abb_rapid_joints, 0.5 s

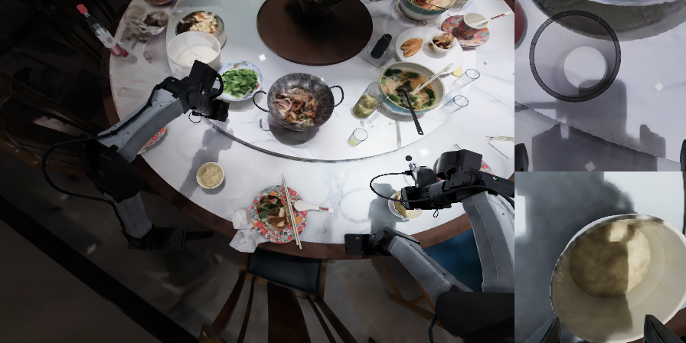R joints -22 62 46 -70 10 -22, 144 -489 104, 1 -19 -98, 1 -98 19, 45. L joints -27 122 110 -53 -6 -12, 469 187 129, 42 -9 -90, -23 -97 -1, 81. Camera 42 1 718, 31 3 -95, 2 -100 -3
T_ROB_R: MoveAbsJ [-21.8,61.5,45.9,-69.5,10.2,-22.5], vmax, fine, tool0;
T_ROB_R: g_MoveTo 44.8;
T_ROB_L: MoveAbsJ [-26.5,121.8,109.7,-52.7,-6.2,-11.9], vmax, fine, tool0;
T_ROB_L: g_MoveTo 81.2;

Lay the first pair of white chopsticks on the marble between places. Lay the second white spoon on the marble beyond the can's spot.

T_ROB_R: MoveAbsJ [-33.8,66.9,53.0,-66.3,8.6,-39.8], vmax, fine, tool0;
T_ROB_R: g_MoveTo 45.6;
T_ROB_L: MoveAbsJ [-33.4,114.3,100.6,-48.5,-2.9,-7.4], vmax, fine, tool0;
T_ROB_L: g_MoveTo 76.5;
